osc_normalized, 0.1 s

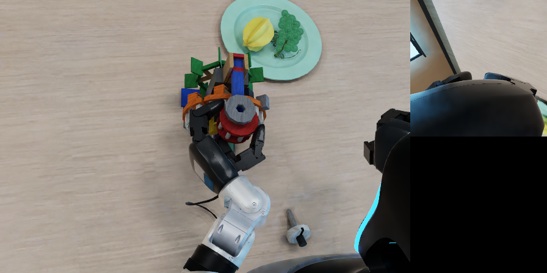R 259 -246 182, 47 -62 -63, 5 73 -68, 18, tips -33 73 132, -33 96 124, -59 42 53. L 290 34 182, 79 -56 24, 58 81 -3, 62, tips 29 48 120, 30 118 123, 54 44 49. Camera 6 210 728, 41 -20 -89, -6 -98 19

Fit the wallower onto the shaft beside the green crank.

[0.000, 0.000, 0.000, 0.000, 0.000, 0.000, 0.51, 0.000, 0.000, 0.000, 0.000, 0.000, 0.000, 0.000, 0.000, 0.000, 0.003, -0.004, -0.008, -0.006, 0.000, -0.002, 0.62, 0.000, 0.000, 0.000, 0.000, 0.000, 0.000, 0.000, 0.000, 0.000]
